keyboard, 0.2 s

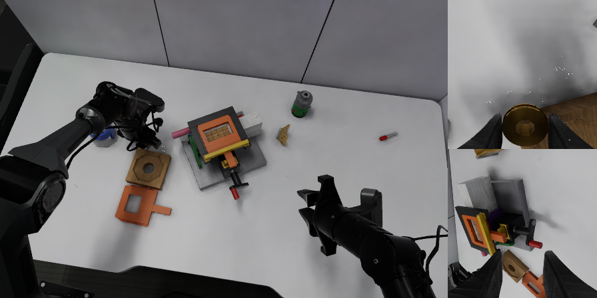R 160 654 159, -31 79 54, 11 59 -80, 31. L -216 821 363, 0 100 2, 85 1 -53, 36. Camera 870, 0 92 38, 100 0 0

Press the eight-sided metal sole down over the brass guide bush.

L> a4 f4 w12 q1 x36
